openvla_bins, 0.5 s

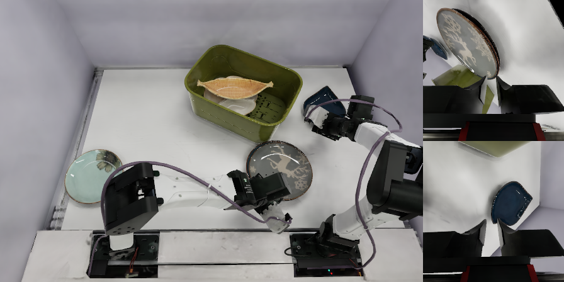R 415 -53 938, -25 -17 95, 36 -93 -7, 28. L 148 141 809, 41 15 90, -68 71 19, 24. Camera 854, 0 -49 -87

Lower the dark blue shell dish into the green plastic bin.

129 125 135 135 127 125 78 117 125 124 129 118 115 65
